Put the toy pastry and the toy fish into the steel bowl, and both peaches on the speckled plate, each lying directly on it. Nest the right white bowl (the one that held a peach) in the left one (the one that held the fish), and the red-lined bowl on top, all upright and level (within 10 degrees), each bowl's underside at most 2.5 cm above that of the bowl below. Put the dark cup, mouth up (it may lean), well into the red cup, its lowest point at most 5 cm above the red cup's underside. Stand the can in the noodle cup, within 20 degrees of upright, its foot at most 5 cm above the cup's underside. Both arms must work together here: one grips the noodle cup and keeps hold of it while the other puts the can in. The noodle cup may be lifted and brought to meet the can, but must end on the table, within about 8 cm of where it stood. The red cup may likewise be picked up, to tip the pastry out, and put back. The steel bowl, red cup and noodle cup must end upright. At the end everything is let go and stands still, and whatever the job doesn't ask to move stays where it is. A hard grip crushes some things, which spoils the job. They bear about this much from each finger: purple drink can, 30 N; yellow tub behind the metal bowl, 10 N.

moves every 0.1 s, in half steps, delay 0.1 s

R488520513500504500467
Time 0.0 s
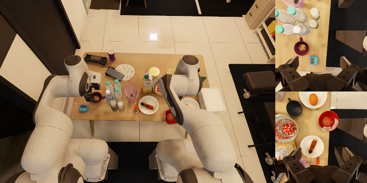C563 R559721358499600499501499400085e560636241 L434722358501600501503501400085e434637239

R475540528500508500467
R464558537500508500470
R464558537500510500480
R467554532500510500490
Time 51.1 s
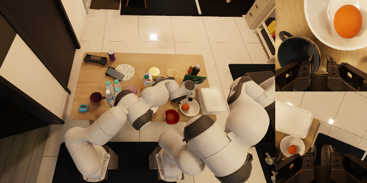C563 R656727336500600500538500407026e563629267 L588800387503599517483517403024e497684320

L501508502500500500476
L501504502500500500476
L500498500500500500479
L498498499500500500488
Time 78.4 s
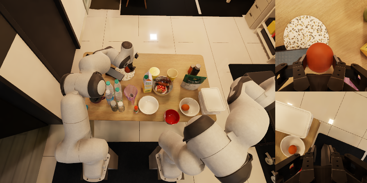C563 R656727336500600500538500407026e563629267 L485778444498599513582509444051e439664341

L499512529
L500504521
L502498520
L502502520
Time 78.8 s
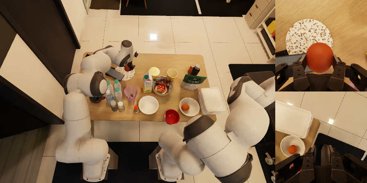C563 R656727336500600500538500407026e563629267 L484781450498599513582509444051e440669344

L501504517500502500490
L500502515
L502500515
L502500515
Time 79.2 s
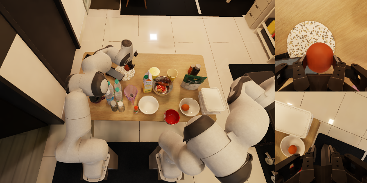C563 R656727336500600500538500407026e563629267 L483783453498599513582509443051e440672346

L503500511
L502496507
L503494503
L503492503
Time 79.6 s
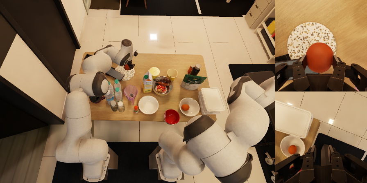C563 R656727336500600500538500407026e563629267 L483784454498599513582509443051e440673347

L503494503
L503494503
L502496501
hold
hold
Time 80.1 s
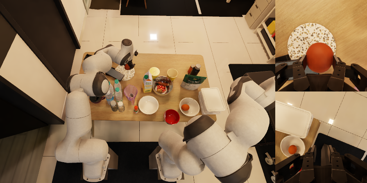C563 R656727336500600500538500407026e563629267 L484783454498599513582509443051e441673347

hold
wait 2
L502522501
L501544502
L502564507
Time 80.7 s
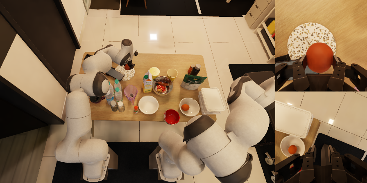C563 R656727336500600500538500407026e563629267 L484785454498599512582509443051e441675347

L500564513
L499534510
L500528506
L500528506
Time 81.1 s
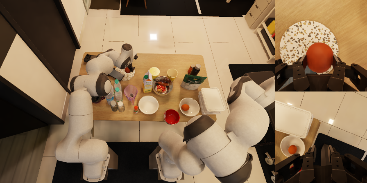C563 R656727336500600500538500407026e563629267 L484795455499599512582508443051e442682350

L500540506
L502528507
L501516504
L499512504
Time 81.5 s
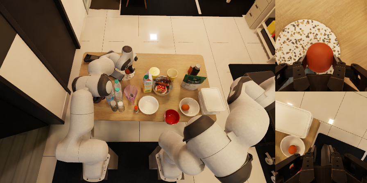C563 R656727336500600500538500407026e563629267 L484801456499599512582508443051e443685352

L499520502
L501520504
L501516504
L499510504
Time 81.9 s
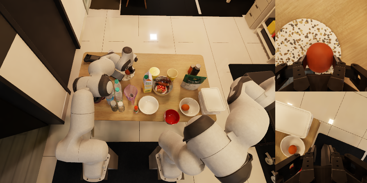C563 R656727336500600500538500407026e563629267 L484804456498599512582508443051e443687352

L499512502
L499514502
L501510502502502501515
L501504502502500499515
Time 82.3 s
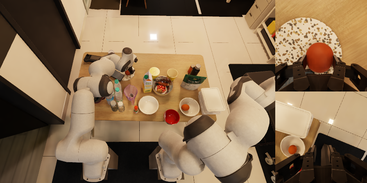C563 R656727336500600500538500407026e563629267 L484806456498599512581508443051e443688352

L501500502501500498515
L498502499500500500510
hold
hold
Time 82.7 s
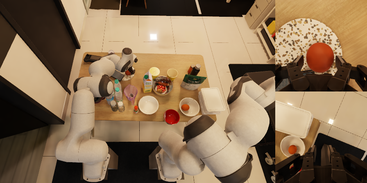C563 R656727336500600500538500407026e563629267 L484806456499599513581509442066e443688352

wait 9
L501468498
L501438496
L520408496498504499500
L541406496498508499500
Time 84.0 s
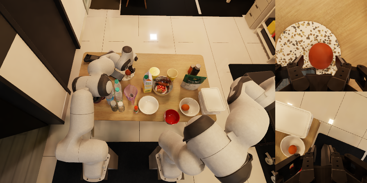C563 R656727336500600500538500407026e563629267 L485799456499599514581509442066e443684351

L557426499498510499500
L556442501498510501500
L552452499498510501500
L553454497498510499500
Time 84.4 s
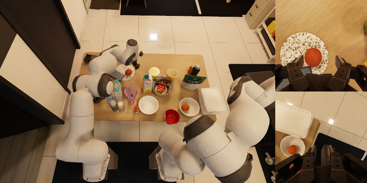C563 R656727336500600500538500407026e563629267 L495784456500599513577509436066e446678348

L553460491498512499500
L554460489498512499500
L557464486498510501500
L559466485498512501500
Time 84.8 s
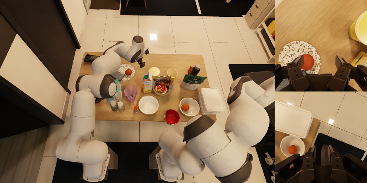C563 R656727336500600500538500407026e563629267 L507775455501599513571508430066e451677347

L560470481498512499500
L559472478498512499500
L556480473498512499500
L560482468498512499500
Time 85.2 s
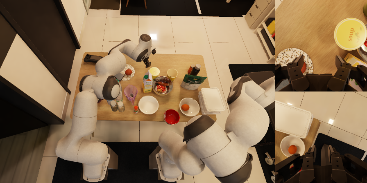C563 R656727336500600500538500407026e563629267 L519770451502599512565507425066e455677346

L561488466500512500500
L557490465498512501500
L555494463498512501500
L556494461498512499500
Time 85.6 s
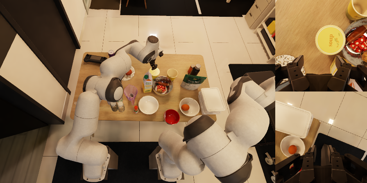C563 R656727336500600500538500407026e563629267 L532768444504599511558507419066e460676344

L554500460500512500500
L553502458500512500500
L553506456500510500500
L551506455500510500500
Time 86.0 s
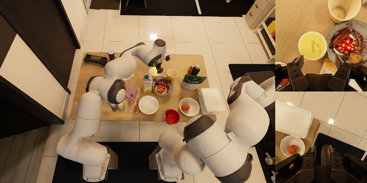C563 R656727336500600500538500407026e563629267 L543768436505599510551506414066e464675342

L549508456500510500500
L549508454500510500500
L548510454500510500500
L546514451499510502500
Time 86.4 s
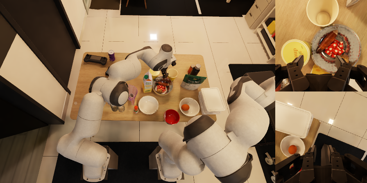C563 R656727336500600500538500407026e563629267 L554770427506599509545506411066e468675340

L546514451500510500500
L546514453500508500500
L546516453500508500500
L544516453499510502500
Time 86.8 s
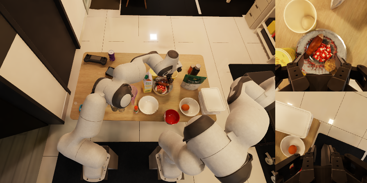C563 R656727336500600500538500407026e563629267 L563773417507599509538506408066e472675338

L546518451500510500500
L544518451500508500500
L542518452498508499500
L542518452498508499500
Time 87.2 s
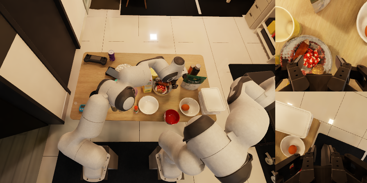C563 R656727336500600500538500407026e563629267 L573776406507599508532505405066e476676336

L542518450500508500500
L542518450500508500500
L543518448500508500500
L542518452500508500500
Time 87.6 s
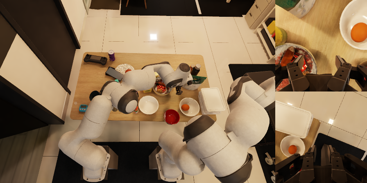C563 R656727336500600500538500407026e563629267 L582780396508599507526504404066e480678334

L542520452500508500500
L542518450500508500500
L542518450500508500500
L541516450500508500500
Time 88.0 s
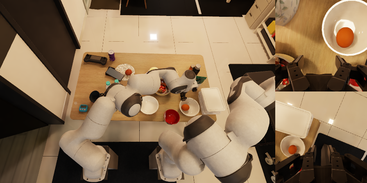C563 R656727336500600500538500407026e563629267 L590784385508599506520504402066e485680331

L541518450500508500500
L540516452500508500500
L523510472
L520508477500504500500
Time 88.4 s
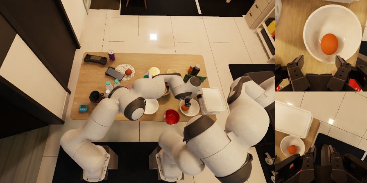C563 R656727336500600500538500407026e563629267 L598787375509599505514504401066e490683328

L517508478
L524510470500506500500
L520508475
L510510495
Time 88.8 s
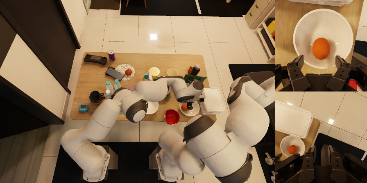C563 R656727336500600500538500407026e563629267 L602789369509599505511504401066e492685327

L503516503
L503520503
L504516499
L504512501
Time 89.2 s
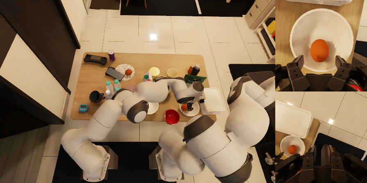C563 R656727336500600500538500407026e563629267 L603792369509599504511503401066e493687326

L502512501
L502516501
L502510501
L502502501
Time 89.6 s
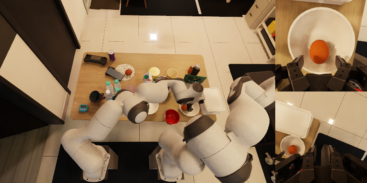C563 R656727336500600500538500407026e563629267 L603795369509599504511503401066e494689326

hold
hold
hold
hold
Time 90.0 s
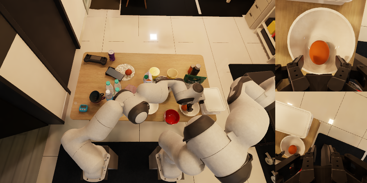C563 R656727336500600500538500407026e563629267 L603795369509599505511504401066e494689326

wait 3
L502516501
L504534501
L504532501
L506528502
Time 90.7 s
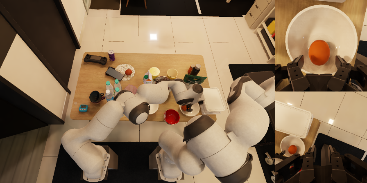C563 R656727336500600500538500407026e563629267 L603799369509600505511504401066e495691326

L505518504
L505520504
L504524501
L503518503
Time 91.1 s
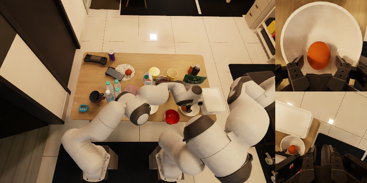C563 R656727336500600500538500407026e563629267 L604803369509600505511504401066e496695326

L503514503
L506516502
L504512501
L504512501
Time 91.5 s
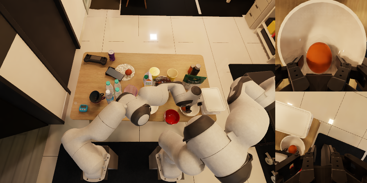C563 R656727336500600500538500407026e563629267 L604806369509600505511504401066e497697326

L501512502
L502510501500500500460
L504506501500500500460
L504500501500500500460
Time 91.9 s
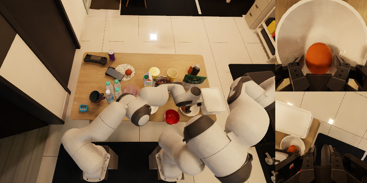C563 R656727336500600500538500407026e563629267 L604807369509600505511504401059e497698326

L502500501500500500460
L500504500500500500460
L500502500500500500460
L502502501501500498460
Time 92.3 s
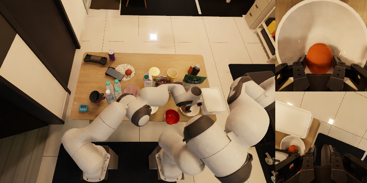C563 R656727336500600500538500407026e563629267 L604807370508600505511504401051e497699325

hold
hold
hold
hold
